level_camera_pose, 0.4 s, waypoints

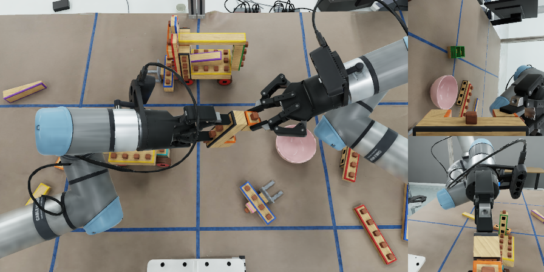R 105 504 224, -88 43 -21, -22 1 97, 32. L 32 514 209, 89 42 19, 41 -91 9, 78. Camera 805, 0 94 35, 100 0 0
R526626306412543479478501597032 L508629302589542519541409509078

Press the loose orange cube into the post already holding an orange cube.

R525626306411542481479501598000 L508629302589542519541409509038
